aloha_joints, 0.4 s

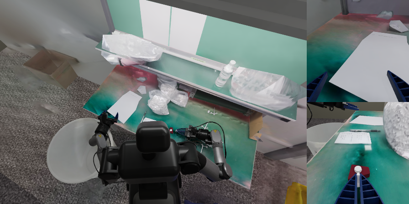R joints 22 -47 -13 -99 54 -76 -11, 239 -234 49, 32 90 -28, 94 -34 0, 4. L joints 9 11 27 -119 -116 -50 -42, 432 318 69, 92 -25 -29, -26 -97 0, 102. Camera -128 -29 1233, 48 -2 -88, -6 -100 -2
[0.162, 0.197, 0.477, -2.080, -2.019, -0.867, -0.727, 1.00, 0.382, -0.829, -0.231, -1.735, 0.934, -1.332, -0.196, 0.04]

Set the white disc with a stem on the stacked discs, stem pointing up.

[0.162, 0.197, 0.477, -2.080, -2.019, -0.867, -0.727, 1.00, 0.365, -0.816, -0.202, -1.750, 0.947, -1.306, -0.190, 0.00]
